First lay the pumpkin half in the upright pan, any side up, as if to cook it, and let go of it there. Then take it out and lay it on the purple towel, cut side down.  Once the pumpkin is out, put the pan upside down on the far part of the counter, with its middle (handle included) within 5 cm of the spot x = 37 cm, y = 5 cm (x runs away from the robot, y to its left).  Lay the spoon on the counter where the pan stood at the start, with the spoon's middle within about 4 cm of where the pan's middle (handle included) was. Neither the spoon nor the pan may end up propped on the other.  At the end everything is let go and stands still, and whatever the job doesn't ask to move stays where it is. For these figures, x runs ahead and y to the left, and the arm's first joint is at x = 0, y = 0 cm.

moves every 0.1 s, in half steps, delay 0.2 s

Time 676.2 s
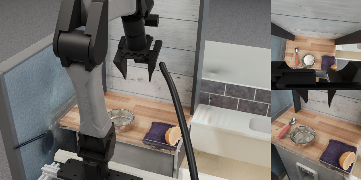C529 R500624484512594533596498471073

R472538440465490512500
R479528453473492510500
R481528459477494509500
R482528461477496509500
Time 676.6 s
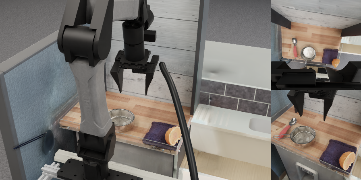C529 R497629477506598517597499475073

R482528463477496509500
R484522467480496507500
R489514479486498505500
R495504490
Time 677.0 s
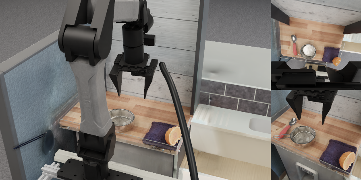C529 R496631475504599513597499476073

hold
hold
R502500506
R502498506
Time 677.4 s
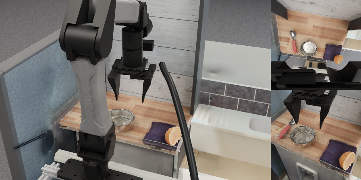C529 R494633471501600506597500477073

R500498506
R500498504
R502498504
R502498504
R502498504
R502498504
R510502501500490496500
R518506499498482492500
R537514490489460485500
R555522483481444477500
R569528478472430472500
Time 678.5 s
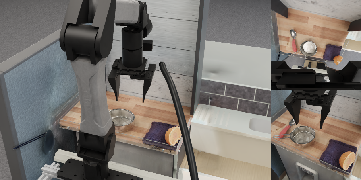C529 R495633471501600506598500482073

R576532473466424470500
R583530475464420472500
R585526479460418472500
R585524481458418477500
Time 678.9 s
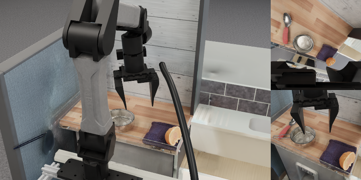C529 R501636468508600496599492508073

R585522481455420479500
R583520481451422483500
R581518481449424485500
R569514488457438487500
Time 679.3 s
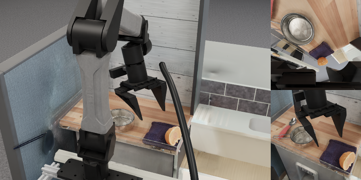C529 R511640464520596481588491547073

R558510490465450490500
R544504495479470491500
R532500498490482493500
R524500498496492492500
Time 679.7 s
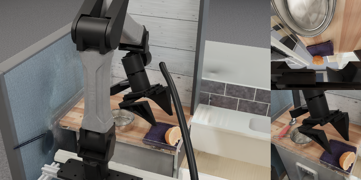C529 R519643462532589468566504575073

R518502497498496494500
R516502495500498494500
R514504495
R512502495
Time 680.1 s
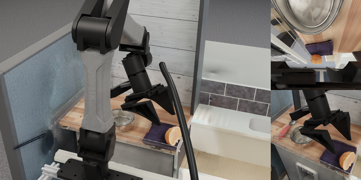C529 R521643462534588467561505579073

R508500499
R504498502
hold
hold
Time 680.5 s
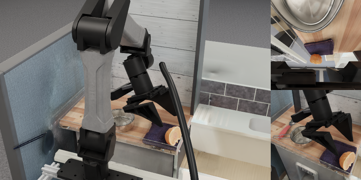C529 R523643461536587467561504579073

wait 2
R504508494
R507516488502500502500
R517534481504498502500
R523544481506498500500
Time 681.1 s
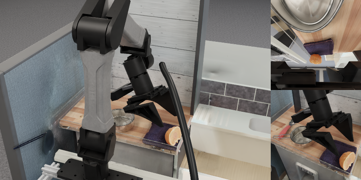C529 R523644461537587467561504579073

R523542491508496499500
R524534502510496497500
R521522513510496497500
R515518511508496498500
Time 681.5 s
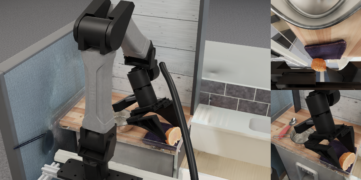C529 R525651455535587466562506578073

R509510509506498498500
R504508506
R502504504502498500495
R502502504500498500495
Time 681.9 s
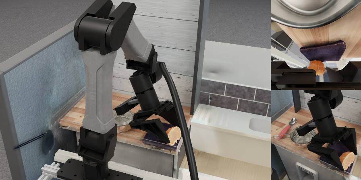C529 R527653456536588469561503579073

R500502502500500500493
R500500502500500500493
R500500502500500500493
R500500502500500500493
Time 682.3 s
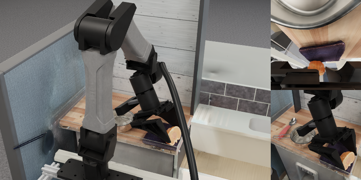C529 R527654456537588470560502580064

R500500502500500500495
R500500502500500500495
R500500502500500500493
R500500502500500500495
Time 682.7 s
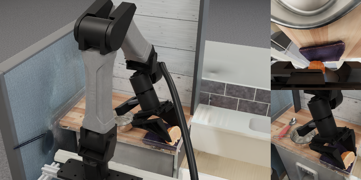C529 R527654456537588470560502580059

R500500502500500500495
R500500502500500500507
R500490502
R500482502
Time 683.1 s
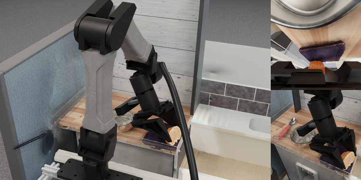C529 R527654456537588470560502580058

R498456504504502500500
R497432508506502500500
R485424517524508500500
R471426522540514501500
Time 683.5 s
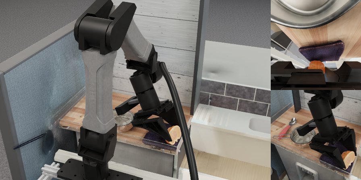C529 R528652457537588470560502580058

R453448525557524508500
R442470534567530518500
R433486544572532526500
R429496551576532531500
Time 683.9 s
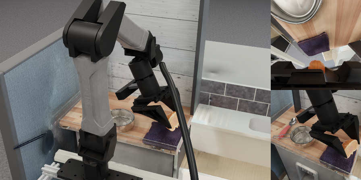C529 R527643460538591484565486574058

R426500559578530535500
R422502561581530539500
R416498565579528545500
R410494568579524549500
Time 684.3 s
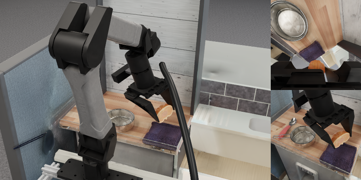C529 R519641466529595511577470556058

R394496573576520557500
R382498572572516564500
R368508572563508570500
R360514573557500577500
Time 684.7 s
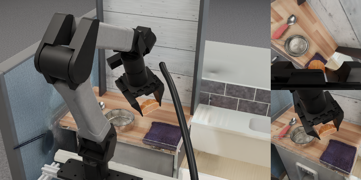C529 R508641474514590541589470535058

R376512564544494567500
R397504553536492558500
R430490540528494538500
R454484531522494525500
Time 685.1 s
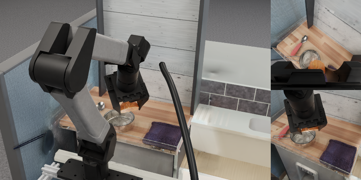C529 R492647481490580559596492527058

R467486518515494517500
R473488512511494513500
R474492508507494512500
R476494504507496510500
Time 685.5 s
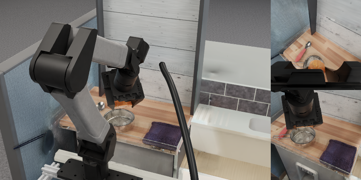C529 R488646485483574565596499527058

R480496501504496508500
R486496501
R494494500
R498494500
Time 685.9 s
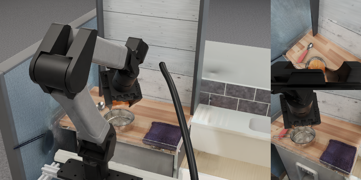C529 R485646485479572566596502529058

hold
hold
hold
hold
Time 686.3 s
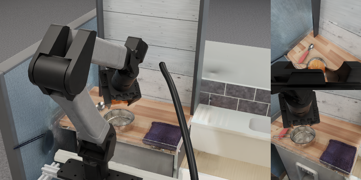C529 R485645485478571567596502529058

R502508500
R502516502
R502532502
R502546502
R504552502
R504548504
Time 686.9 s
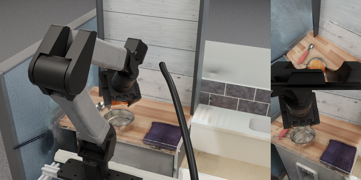C529 R485647485478571567596502530058

R506534508
R507522510
R507512510
R504510506
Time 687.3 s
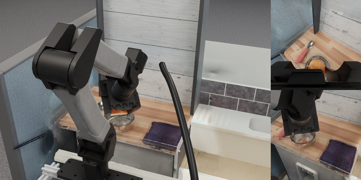C529 R484653485477571566595503530058

R504510504498502498514
R502512500496502498511
R502514498496502500507
R506514496
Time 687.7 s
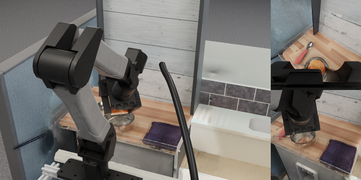C529 R485653486478570568595501530067

R506512496
R506508496
R506504498
R506502500
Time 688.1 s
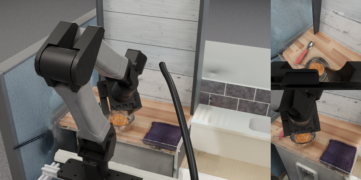C529 R484654486477571567595503530068

R504502500
R504502500
hold
hold
hold
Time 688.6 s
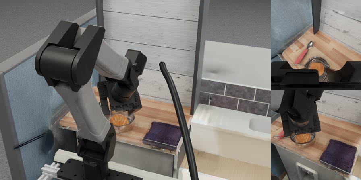C529 R484655486477571567595503530068

R500490500
R500478500
R500460500494506504500
R500442500489514509500
R500440502479530519500
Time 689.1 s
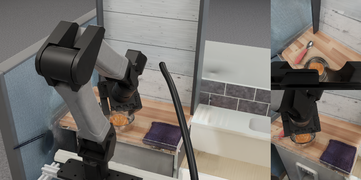C529 R485655486478572566596503529068

R500450498470546526500
R493472486458558533495
R489492479448564539495
R486498475444568540500
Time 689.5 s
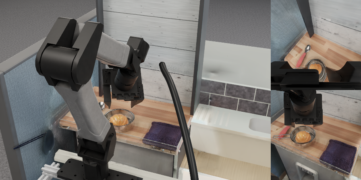C529 R486647488482574565598511514067

R489494477444572536500
R489490481446574531500
R489488483448576527500
R489488481447578523500
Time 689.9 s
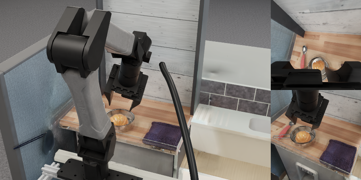C529 R486647487487586550594527477062

R489488479447578519500
R489488481447578515500
R491488481449580513500
R493488480448580507500
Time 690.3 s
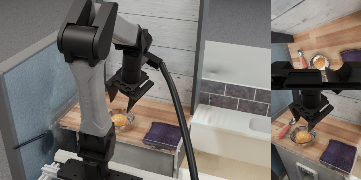C529 R486647486493594533575526439062

R493486480448578503500
R493486482456564501500
R493486482464552498500
R493486480476532500500
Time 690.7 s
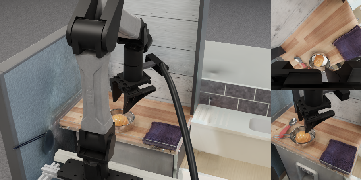C529 R486647486498599512546511412062

R493484484484518499500
R493484490490508501500
R494484494494504500500
R492484499
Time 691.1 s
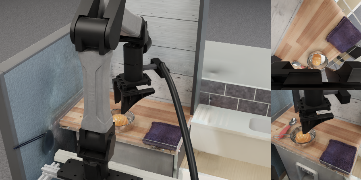C529 R486647484500600501530501405062

R492484499
R494488498
R496492496
R498498496
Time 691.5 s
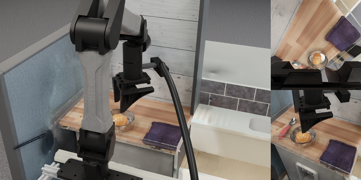C529 R485646484501600501529500404062

hold
hold
hold
hold
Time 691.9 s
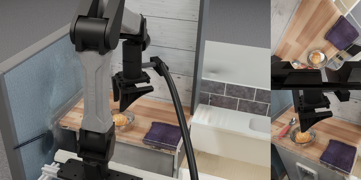C529 R485645484500600499529499404062

R500510500500504500500
R500518500500510500500
R500538496500518500500
R498558492500524500500
R499572492500522500500
R504572500504516500500
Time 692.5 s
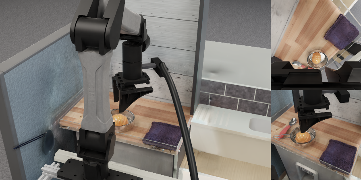C529 R484647483500600498524498403062

R509560511508510498500
R509552515510508497500
R509538513510506497500
R507530510508504498500
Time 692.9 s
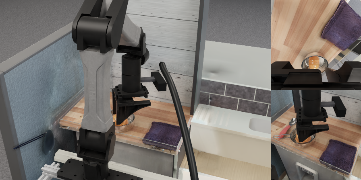C529 R483655481499600495519495402062

R506522506506502498500
R506518504
R506516500504504500495
R506516498504504500495
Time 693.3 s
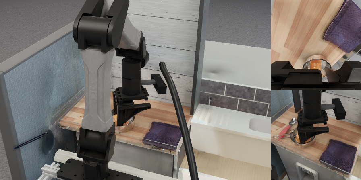C529 R484658483500600498517498402062

R504516498502502500493
R502512498502502500493
R504506502502502500493
R504504502502502500493
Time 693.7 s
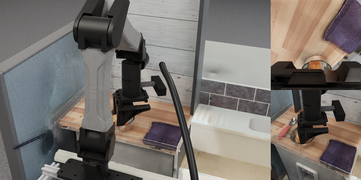C529 R484660482500600498517498402050

R502502498500502500493
R500500500500500500493
R500500500500500500493
R500500500500500500495
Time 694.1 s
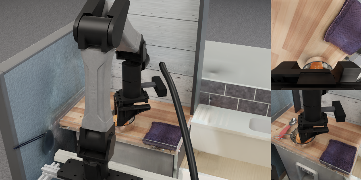C529 R484660483500600499517499401043

R500500500500500500493
R500500500500500500507
hold
hold
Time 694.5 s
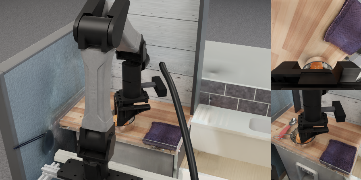C529 R484660483500600499517499401041

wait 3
R500492500
R500484500
R500460500
R500438500
R502408500
R504386500
R523388487504504500500
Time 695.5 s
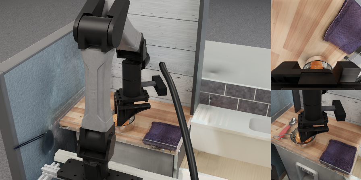C529 R484658483500600498517498401041

R540402467504506500500
R562436442500510500500
R576460429500510500500
R588478428502510496500
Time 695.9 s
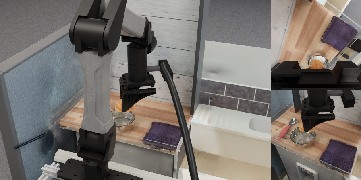C529 R490646483502600502510502401041

R594492430504508494500
R594508434500502498500
R599520448498498500500
R578536469498490502500
